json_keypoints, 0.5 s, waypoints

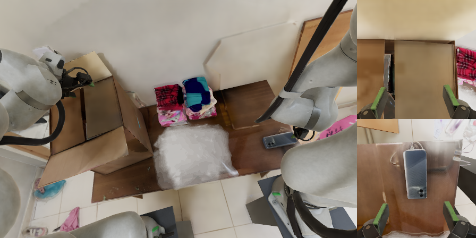R 259 -449 165, 0 0 -100, -99 11 0, 90. L 584 385 473, 43 -8 -90, 13 -98 15, 90. Camera -8 2 1003, 51 4 -86, -24 -95 -18
{"right": {"points": [259.1, -448.7, 284.8, 313.4, -455.0, 164.7, 203.9, -443.2, 165.0]}, "left": {"points": [532.4, 394.1, 581.4, 591.2, 330.8, 481.5, 576.4, 438.9, 465.3]}}

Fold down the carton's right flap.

{"right": {"points": [258.7, -449.5, 285.7, 312.8, -455.7, 165.5, 203.8, -443.6, 165.9]}, "left": {"points": [506.2, 397.9, 558.3, 567.7, 328.9, 464.0, 554.2, 436.1, 441.4]}}
